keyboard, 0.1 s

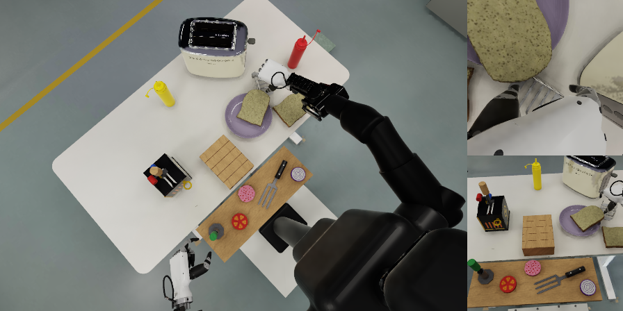R 105 891 458, -37 92 7, -72 -34 61, 70, tips -21 100 188, -18 184 201, -34 117 152, -55 123 145, -76 129 139. L -104 818 -157, 63 50 59, -69 0 73, 51, tips 19 121 171, 22 205 183, 30 145 130, 52 150 125, 74 154 119. Camera 953, 0 98 18, 100 0 0

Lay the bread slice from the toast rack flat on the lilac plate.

R> a2 f1 s2 z7 L> x2
